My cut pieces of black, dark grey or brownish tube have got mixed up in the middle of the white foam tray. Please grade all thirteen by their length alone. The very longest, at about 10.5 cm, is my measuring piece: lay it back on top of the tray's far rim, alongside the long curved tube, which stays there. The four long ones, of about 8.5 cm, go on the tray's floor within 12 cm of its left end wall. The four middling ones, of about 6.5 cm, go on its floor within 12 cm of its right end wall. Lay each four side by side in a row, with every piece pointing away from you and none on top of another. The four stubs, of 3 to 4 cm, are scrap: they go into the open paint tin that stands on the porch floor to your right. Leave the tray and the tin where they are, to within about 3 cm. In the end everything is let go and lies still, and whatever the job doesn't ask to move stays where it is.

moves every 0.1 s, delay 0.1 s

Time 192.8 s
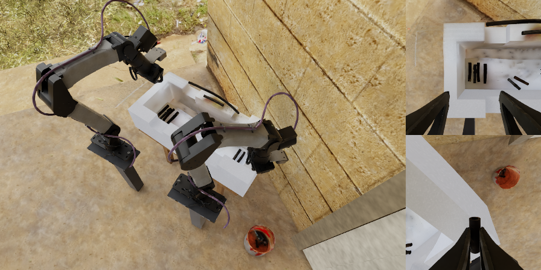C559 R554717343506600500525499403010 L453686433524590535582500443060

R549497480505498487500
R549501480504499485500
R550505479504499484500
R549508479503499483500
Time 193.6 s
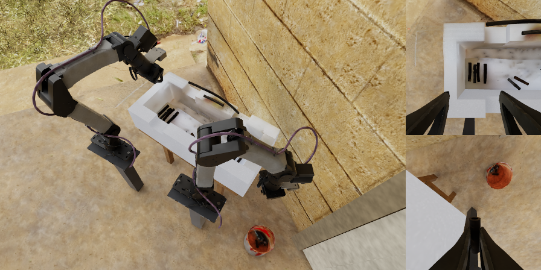C559 R562731325500600502516502401010 L453686433524590535582500443060

R541522477500501484500
R540522476499501484500
R539523475499501484500
R540524473498501484500
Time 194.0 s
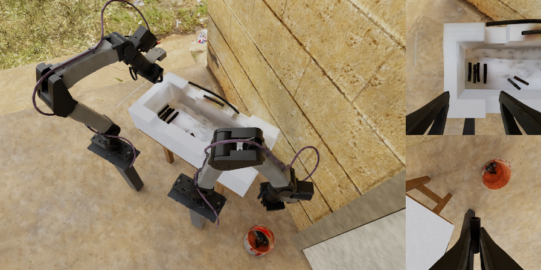C559 R564742317498600503512503401010 L453686433524590535582500443060

R540524473498501484500
R540525473498500483500
R540526473497499483500
R540526473497499483500
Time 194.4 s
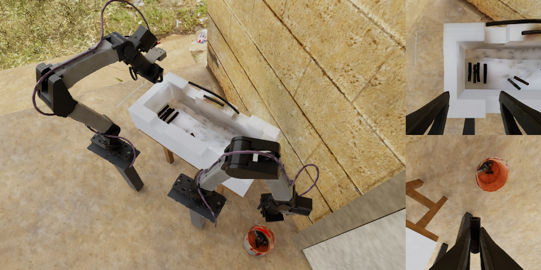C559 R565753310497600503508503400010 L453686433524590535582500443060

R540528474497498483500
R542528474497497483500
R544527473496497482500
R547527474496497482500
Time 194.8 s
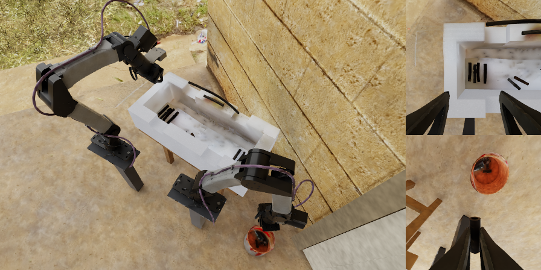C559 R564767305496600504506504400010 L453686433524590535582500443060

R548528474495497481500
R547528475495497482500
R544530477496497482500
R544531478496497483500
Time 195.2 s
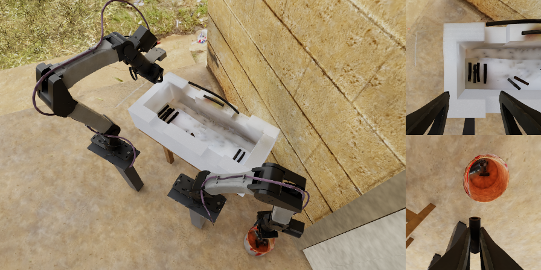C559 R565780301497600504507505400010 L453686433524590535582500443060

R543531479495498483500
R543532481495498483500
R541530482495498483500
R541527483495498483500
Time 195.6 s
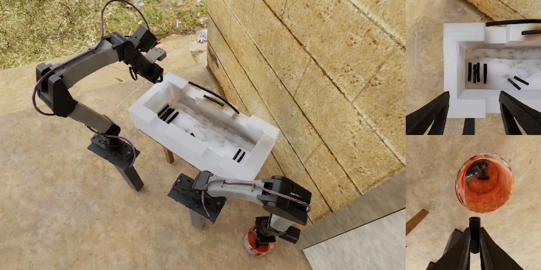C559 R566794299498600505507505400010 L453686433524590535582500443060

R540517483495498484500
R541512484495498484500
R540509485495498484500
R538509486496499485500
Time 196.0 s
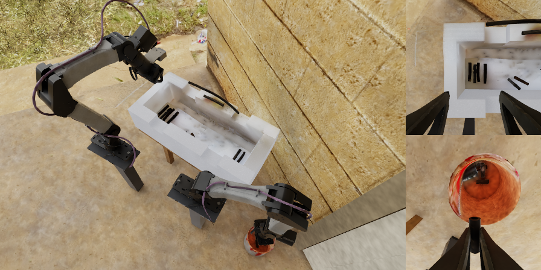C559 R567803299499600504508504400010 L453686433524590535582500443060

R535508487496499486500
R535505487496499486500
R536502487496499486500
R535501487496499486500
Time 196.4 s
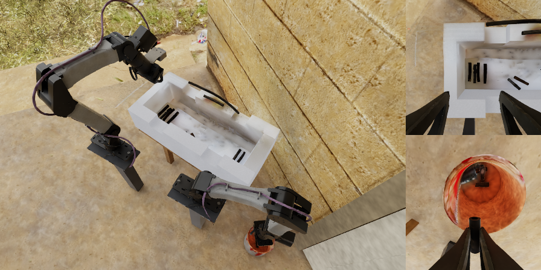C559 R567807298500600504508504400010 L453686433524590535582500443060

R535502487496499486500
R534503487496499487500
R534500488496499487500
R534497488496499487500
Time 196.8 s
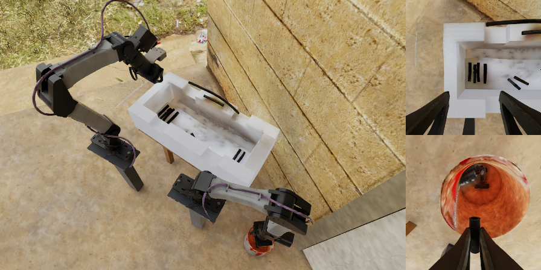C559 R568810298500600504508504400010 L453686433524590535582500443060

R534494488496499487500
R534494488496499487500
R534494488496499487500
R534494488496499487500
R531494489497499488500
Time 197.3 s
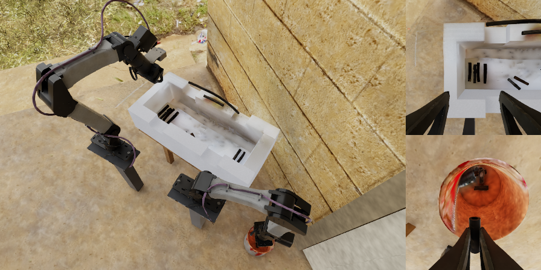C559 R569811298502600503508503400010 L453686433524590535582500443060

R525494491498499490500
R518495493498499493500
R512495495498499495500
R508496496499500497500
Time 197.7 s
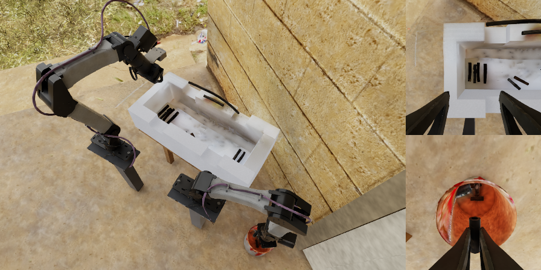C559 R574810296509600502509501400010 L453686433524590535582500443060

R505496497
R503496498
R502497499
R502497499
R502497499
R502497499
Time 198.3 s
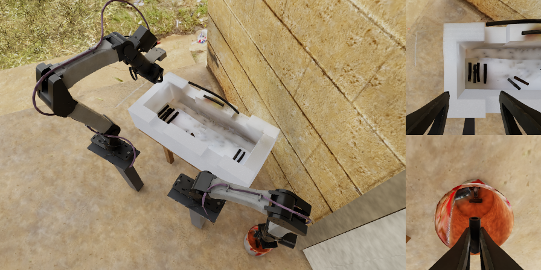C559 R575810296511599501509500400010 L453686433524590535582500443060

R501498500
hold
R498500501
R498501501
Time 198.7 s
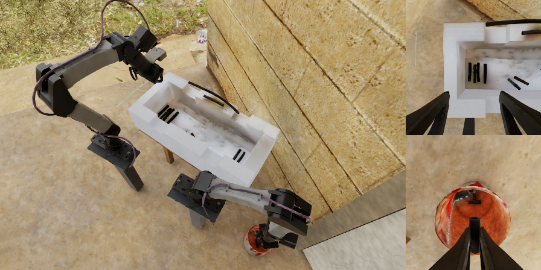C559 R576809295512599501509500400010 L453686433524590535582500443060

R498501501
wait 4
R499506501
R499511501
R499517501
R497524501
R493529504
R488531506
R489529505
